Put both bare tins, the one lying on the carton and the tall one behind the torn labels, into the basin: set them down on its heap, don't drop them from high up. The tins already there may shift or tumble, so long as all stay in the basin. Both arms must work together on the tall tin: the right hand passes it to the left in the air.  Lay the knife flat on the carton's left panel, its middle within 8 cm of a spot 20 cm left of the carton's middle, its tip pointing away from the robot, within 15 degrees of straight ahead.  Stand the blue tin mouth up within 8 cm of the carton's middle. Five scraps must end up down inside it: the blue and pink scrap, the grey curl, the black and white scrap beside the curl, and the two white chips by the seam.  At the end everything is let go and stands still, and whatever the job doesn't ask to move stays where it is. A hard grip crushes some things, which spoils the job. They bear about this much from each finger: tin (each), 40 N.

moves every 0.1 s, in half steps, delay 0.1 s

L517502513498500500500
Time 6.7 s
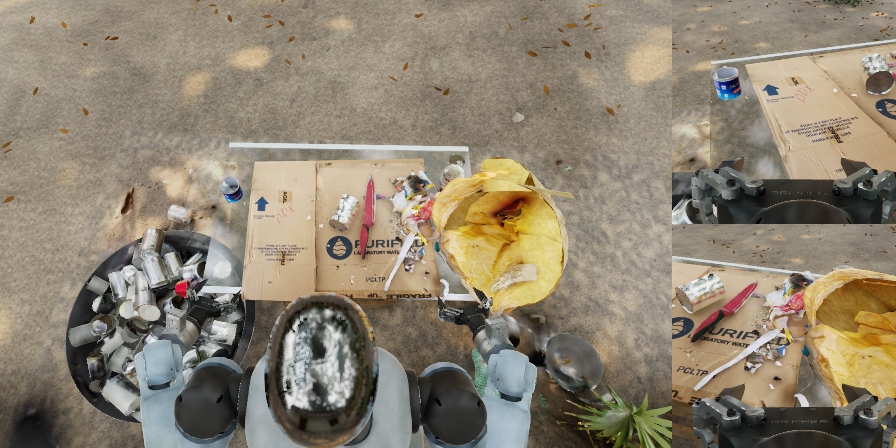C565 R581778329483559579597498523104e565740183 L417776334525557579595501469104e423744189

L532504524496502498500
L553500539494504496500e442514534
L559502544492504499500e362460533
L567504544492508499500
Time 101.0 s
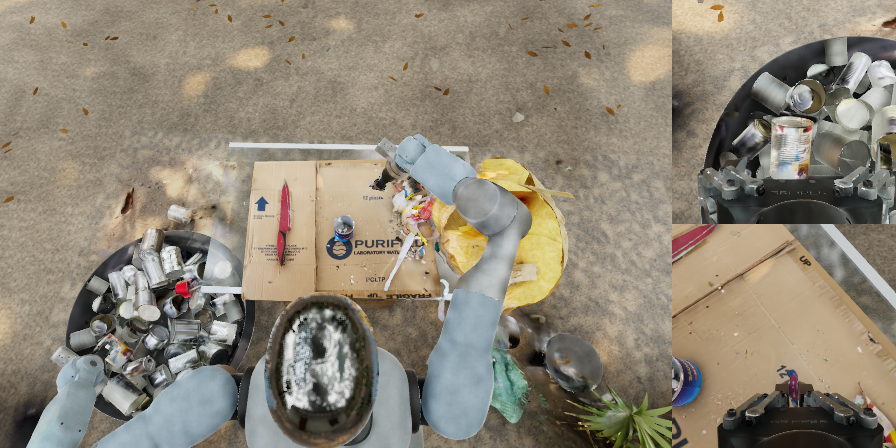C565 R528791421471593522559499581011e578671334 L309824291459587529558500582098e370698208

hold
hold
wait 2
R485494487504500506500
R470490474509500513500
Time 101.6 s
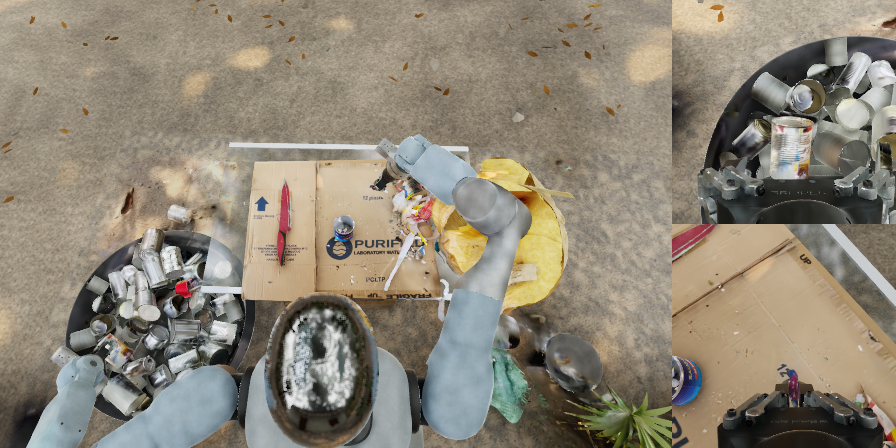C565 R528791421471593522559499581011e579671333 L309824291459587529558500582098e370698208

R453486455511500519500
R444484446513500521500
R438482438514498523500
R438484438514498523500
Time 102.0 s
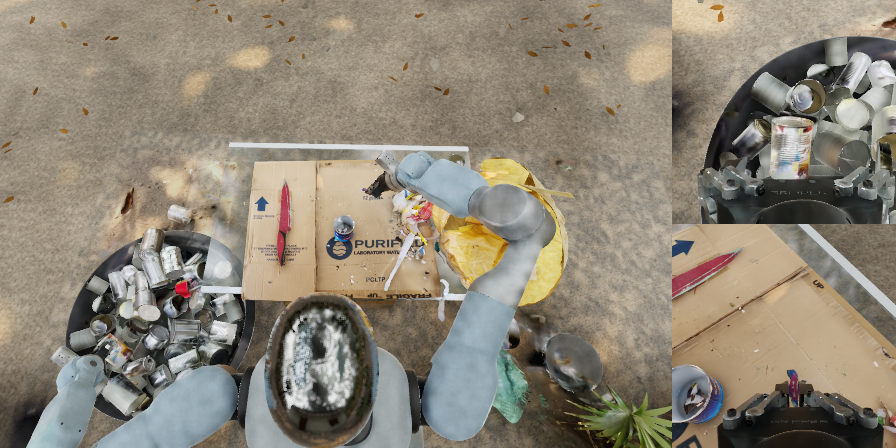C565 R520788414460586532560498580011e588669328 L309824291459587529558500582098e370698208

R440484440514498523500
R440482440514498523500
R442484440514498523500
R440486438514498523500
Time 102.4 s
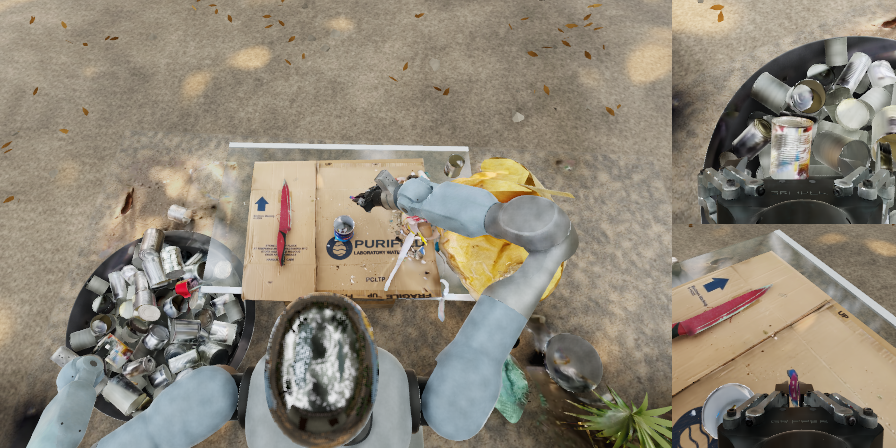C565 R509783405447574541560498580011e597670323 L309824291459587529558500582098e370698208

R444490440514498523500
R446492441514498523500
R469522452507498516500e506530502
R486548463503498508500e497534510
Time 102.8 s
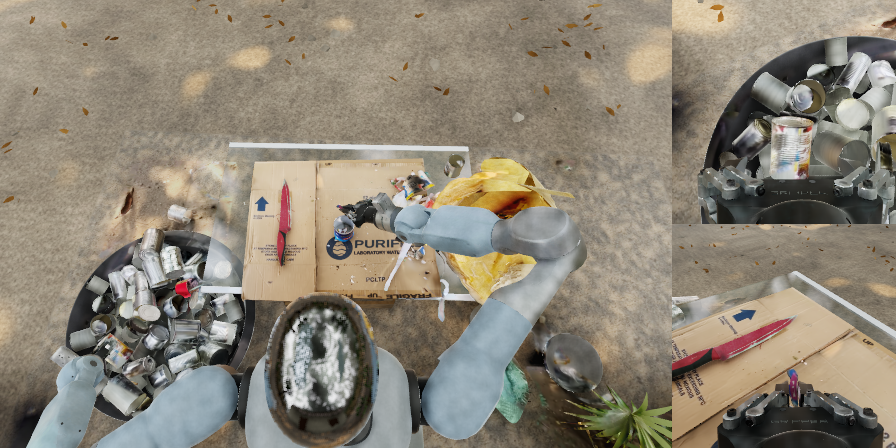C565 R499781395436560548559499580011e602675320 L309824291459587529558500582098e370698208

R505566478
R513568485
R514554493
R510540495
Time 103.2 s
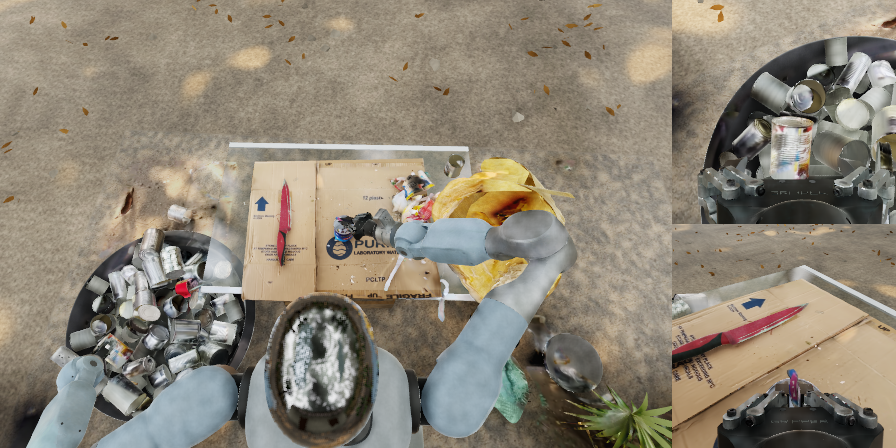C565 R499793390434558548559500581011e602682322 L309824291459587529558500582098e370698208

R504518498500500500514
R504508498500500500509
R502502500500500500506
hold
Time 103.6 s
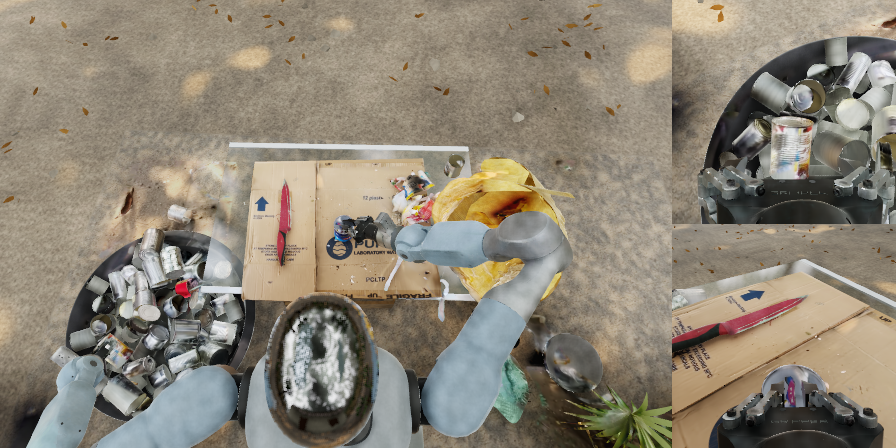C565 R499796390434558548559500581019e601684323 L309824291459587529558500582098e370698208

R504486500
R506468498
R510448495500500500540
R513440489500500500540
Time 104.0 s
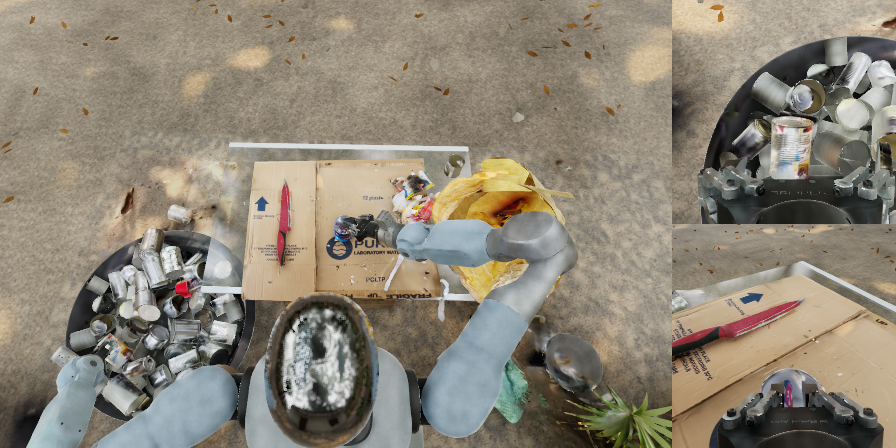C565 R501792390434558548559500581024e603681321 L309824291459587529558500582098e370698208

R521438487500500500532
R523440484500500500513
R525440484
R525440484
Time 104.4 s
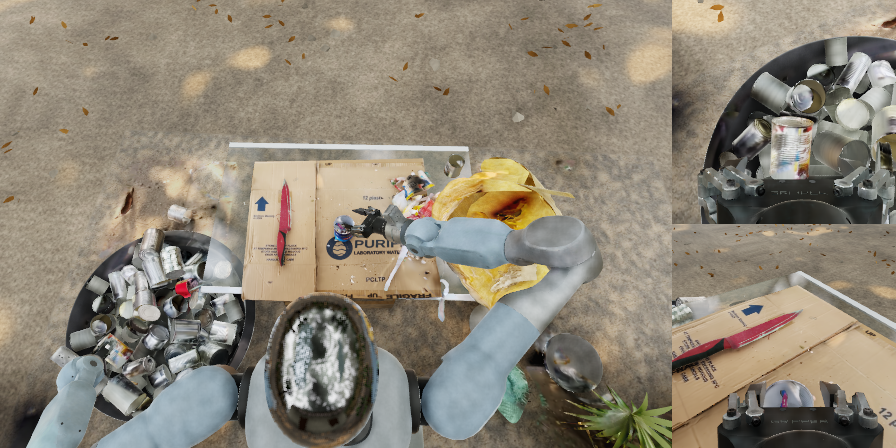C565 R506778388435558548559500581060e610673313 L309824291459587529558500582098e370698208

R521452487
R515462489
R507480491
R502492498
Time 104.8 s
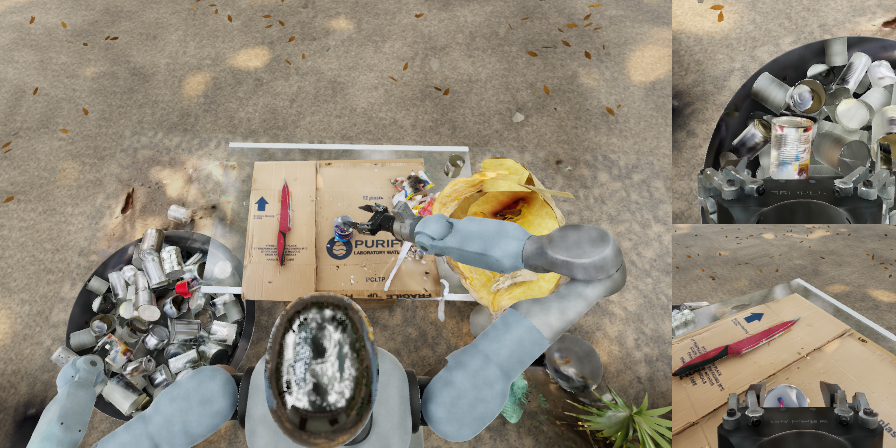C565 R509771386435558548559499581060e614669308 L309824291459587529558500582098e370698208

hold
hold
hold
hold
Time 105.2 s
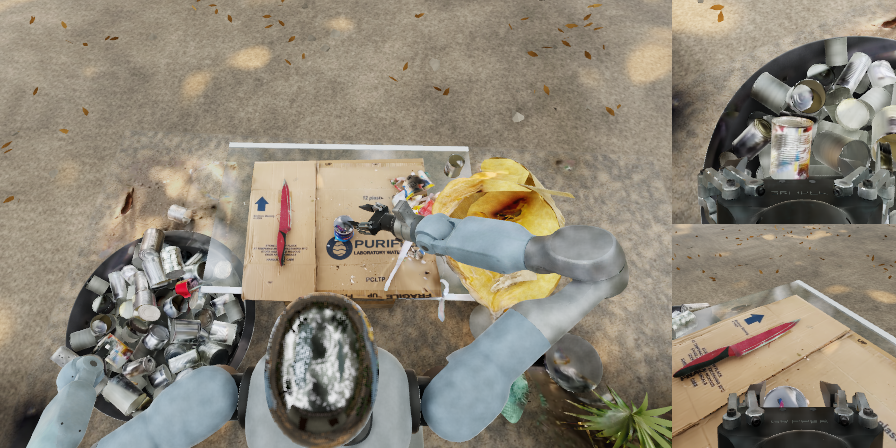C565 R509771386435558548559499581060e614668307 L309824291459587529558500582098e370698208

hold
hold
hold
hold
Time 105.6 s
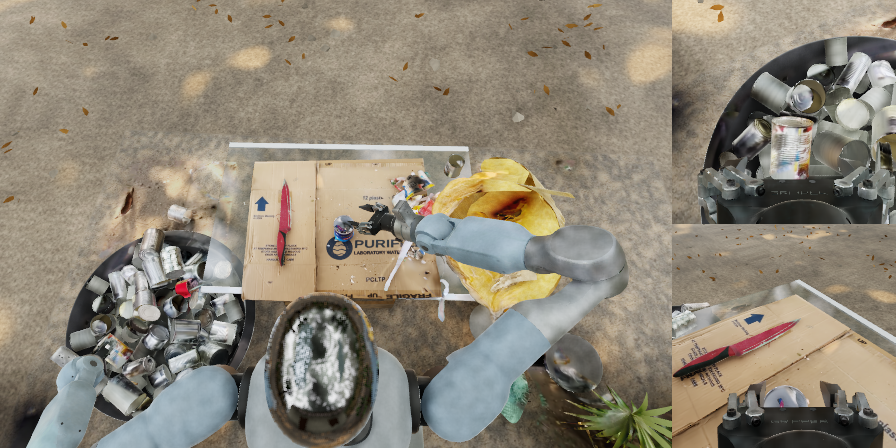C565 R509771386435558548559500581060e614668307 L309824291459587529558500582098e370698208

hold
hold
hold
hold
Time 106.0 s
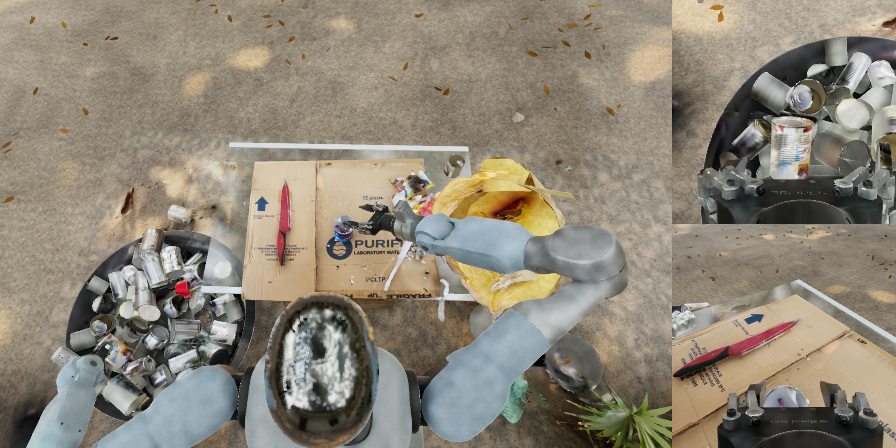C565 R509771386435558548559500581060e614668307 L309824291459587529558500582098e370698208

done
